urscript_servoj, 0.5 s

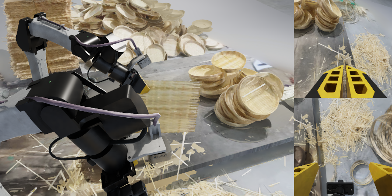R joints -13 77 98 -84 -7 -10, 273 -352 303, 47 2 -88, -1 -100 -3, 94. L joints -43 95 86 -31 -22 -34, 388 39 262, 79 -20 -58, -8 -97 23, 2. Camera 210 -687 738, 20 80 -57, 97 -24 0
servoj([-0.2226, 1.3452, 1.7123, -1.4715, -0.1138, -0.1746]) # right
rq_move(0) # right
servoj([-0.7499, 1.6509, 1.5035, -0.5366, -0.3885, -0.5919]) # left
rq_move(249) # left

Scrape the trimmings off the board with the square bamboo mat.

servoj([-0.4823, 1.4506, 1.2929, -0.5290, 0.4093, -0.6774]) # left
rq_move(255) # left
